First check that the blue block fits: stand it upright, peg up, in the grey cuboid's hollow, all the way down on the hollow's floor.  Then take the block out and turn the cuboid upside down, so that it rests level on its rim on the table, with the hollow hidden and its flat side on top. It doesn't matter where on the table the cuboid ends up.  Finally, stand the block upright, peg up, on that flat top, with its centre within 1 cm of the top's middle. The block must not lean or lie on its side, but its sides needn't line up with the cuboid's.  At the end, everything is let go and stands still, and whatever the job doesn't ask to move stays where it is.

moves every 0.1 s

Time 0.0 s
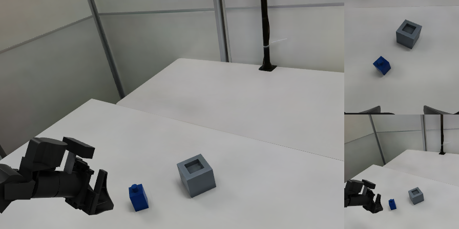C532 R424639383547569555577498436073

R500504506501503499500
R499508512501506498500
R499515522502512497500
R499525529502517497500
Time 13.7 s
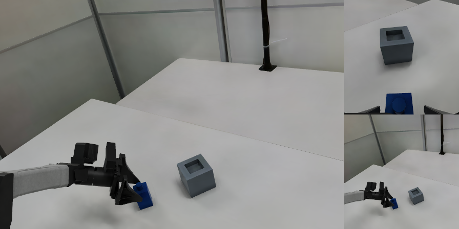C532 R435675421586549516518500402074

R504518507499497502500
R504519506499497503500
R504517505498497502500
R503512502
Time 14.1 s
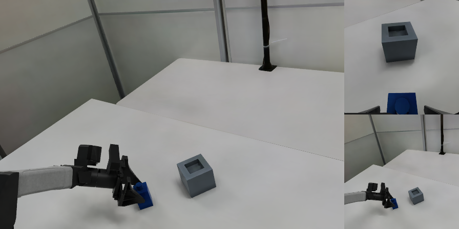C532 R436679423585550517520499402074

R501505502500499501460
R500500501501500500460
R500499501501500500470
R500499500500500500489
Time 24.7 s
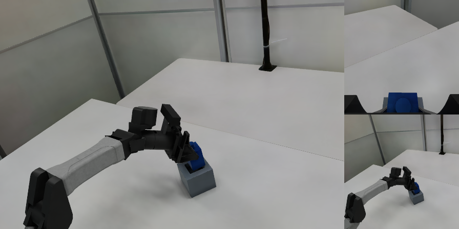C532 R483657436583547531535500406042

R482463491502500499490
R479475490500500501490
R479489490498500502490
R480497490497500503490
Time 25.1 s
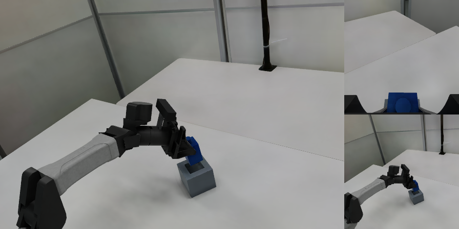C532 R481653435583546532535501406042

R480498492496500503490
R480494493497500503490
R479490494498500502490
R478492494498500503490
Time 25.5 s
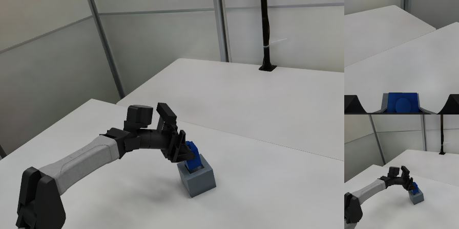C532 R480656434582549531535499407042

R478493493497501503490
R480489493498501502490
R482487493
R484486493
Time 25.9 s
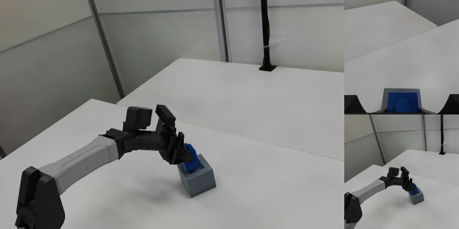C532 R478658434581550530536498407042

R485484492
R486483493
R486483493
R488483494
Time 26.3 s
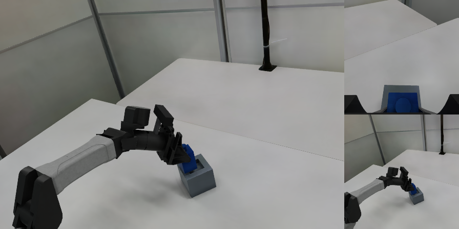C532 R476656433580552530536498407042

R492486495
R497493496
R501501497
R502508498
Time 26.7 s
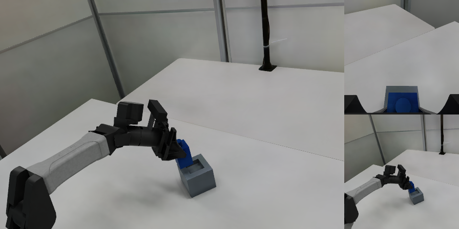C532 R474651432581550530535499406042

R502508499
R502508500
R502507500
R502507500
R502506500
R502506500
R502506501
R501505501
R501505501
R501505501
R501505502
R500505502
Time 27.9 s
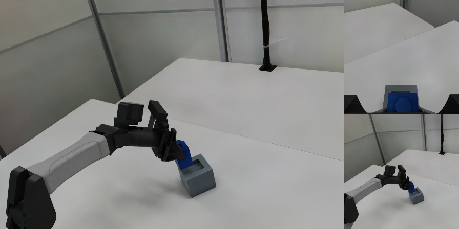C532 R474652432581550529535498406042

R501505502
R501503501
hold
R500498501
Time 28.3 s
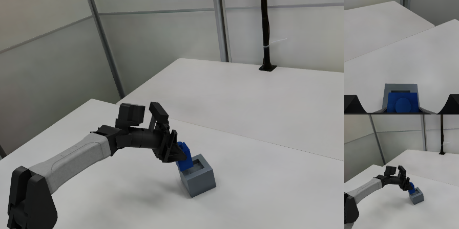C532 R474654432581551529535498406042

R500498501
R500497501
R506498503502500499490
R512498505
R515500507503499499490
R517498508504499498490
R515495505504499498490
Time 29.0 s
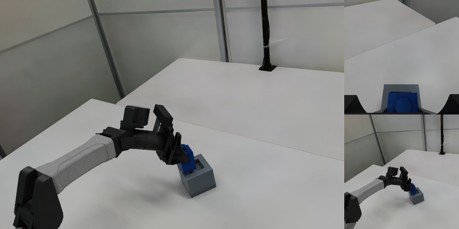C532 R476658433581552528534497406042

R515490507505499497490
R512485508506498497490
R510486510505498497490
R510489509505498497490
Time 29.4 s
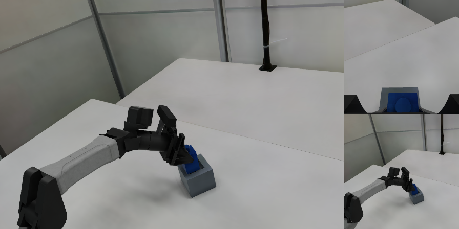C532 R479658434581551528534498406042

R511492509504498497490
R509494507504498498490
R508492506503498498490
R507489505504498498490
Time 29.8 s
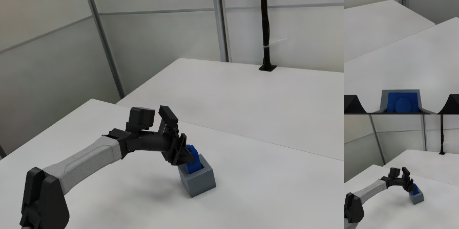C532 R480659434581551528533498406042

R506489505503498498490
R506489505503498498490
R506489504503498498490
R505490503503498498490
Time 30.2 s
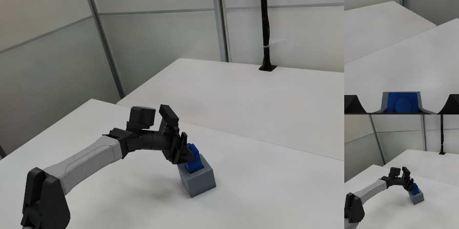C532 R481658435582550529534499406042

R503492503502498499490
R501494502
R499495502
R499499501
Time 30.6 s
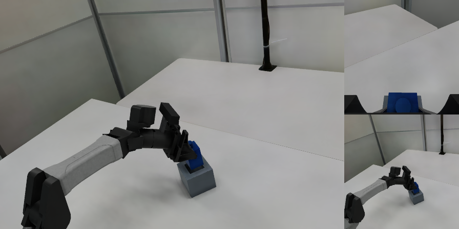C532 R482657436582549531535501406042

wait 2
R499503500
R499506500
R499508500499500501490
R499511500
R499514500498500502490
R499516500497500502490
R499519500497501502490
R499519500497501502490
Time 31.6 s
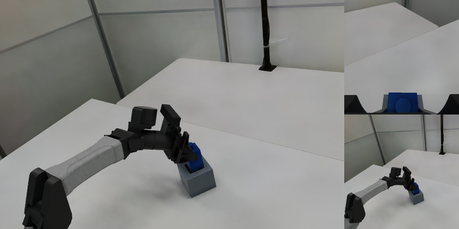C532 R482659436581550531536500407042

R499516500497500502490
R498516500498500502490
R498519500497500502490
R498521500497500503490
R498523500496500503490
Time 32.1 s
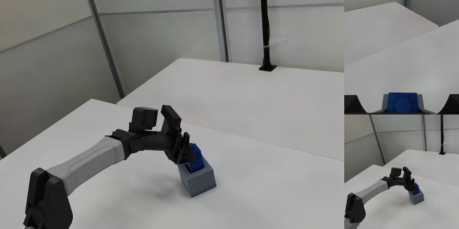C532 R482659436581550531536500407042

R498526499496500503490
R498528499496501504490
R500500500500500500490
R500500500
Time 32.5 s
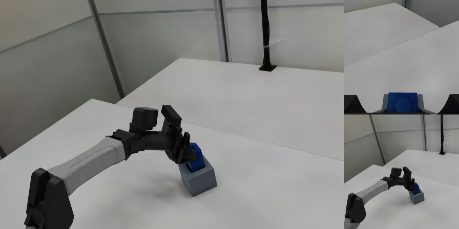C532 R482660437581549531536500407042

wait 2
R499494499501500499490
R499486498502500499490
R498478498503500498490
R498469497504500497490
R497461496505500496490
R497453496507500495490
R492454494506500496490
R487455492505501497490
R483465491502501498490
